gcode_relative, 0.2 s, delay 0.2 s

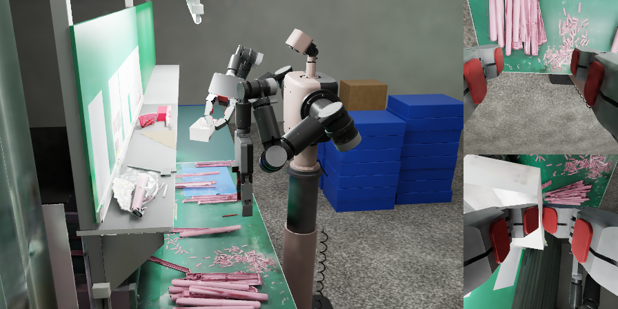R 414 21 485, 34 65 -68, -94 32 -16, 9. L 335 416 310, -2 -1 -100, 0 -100 1, 105. Camera 533 1834 1027, -10 -93 -34, -99 11 0

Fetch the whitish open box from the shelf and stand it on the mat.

T1 G91 G1 X-2.1 Y1.3 Z-13.3 A0.1 B1.4 C0.5 S8.8
